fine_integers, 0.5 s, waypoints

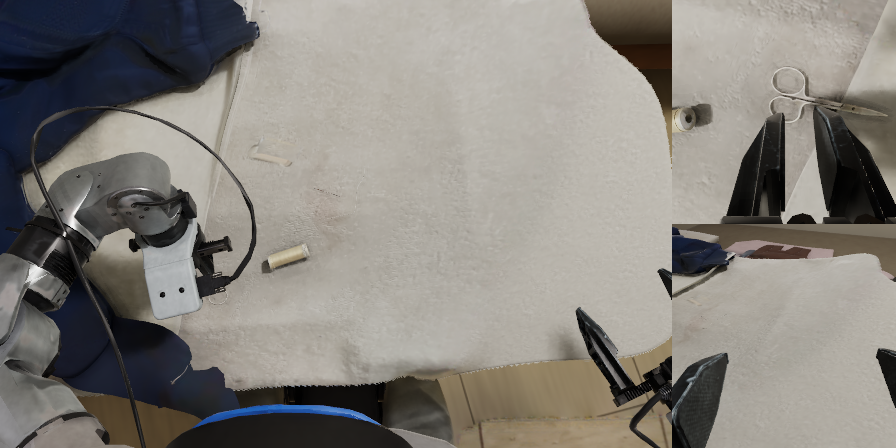R 160 -284 180, 89 36 -27, 37 -93 -2, 82. L 218 142 34, -33 -14 -93, -19 98 -8, 13. Camera 100 -14 710, 25 -1 -97, -3 -100 0
15999,-28357,17995,-22834,-4251,-17309,8220,21840,14182,3362,2485,-27754,1599,1342

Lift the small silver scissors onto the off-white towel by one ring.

15997,-28356,17998,-22834,-4252,-17309,8220,22348,14211,1946,293,-27861,115,1227
